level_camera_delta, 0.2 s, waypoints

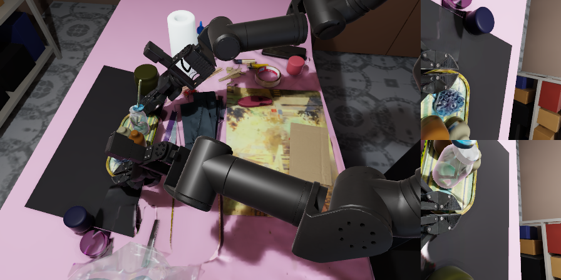R -217 668 599, -75 65 -15, -7 14 99, 8. L -243 668 358, -73 66 18, 11 -15 98, 9. Camera 723, 0 81 58, 100 0 0

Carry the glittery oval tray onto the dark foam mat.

R479516502501500499492 L480516503499501500491
